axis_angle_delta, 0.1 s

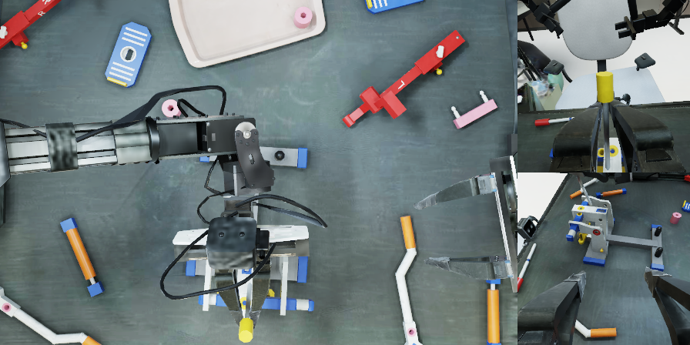R -45 -209 185, -16 91 -39, 99 17 -1, 58. L -145 9 195, -98 -4 -18, -3 100 -5, 3. Camera 3 6 871, 3 -2 -100, 0 -100 2

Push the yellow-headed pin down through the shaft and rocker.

right position: 0.0 0.0 0.0; gripper: 5.9
left position: 0.0 0.1 -0.6; rotation: 0.45 0.87 -0.23 2.4; gripper: 0.2
